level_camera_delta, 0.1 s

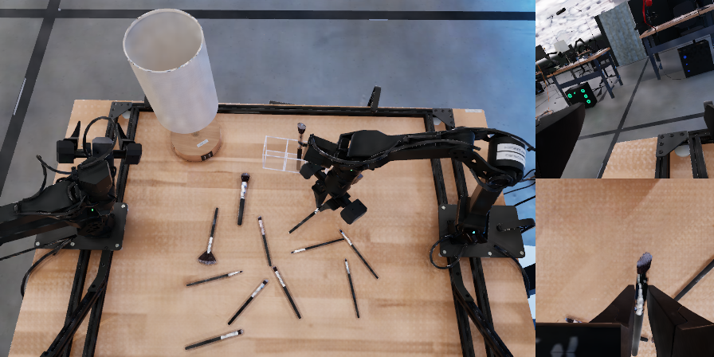R 141 959 371, -26 94 -22, 63 -1 -78, 7. L -393 833 522, -21 1 98, 90 39 19, 80. Camera 1025, 1 91 42, 100 -1 0

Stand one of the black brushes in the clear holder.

R497498503502499500493 L500500500
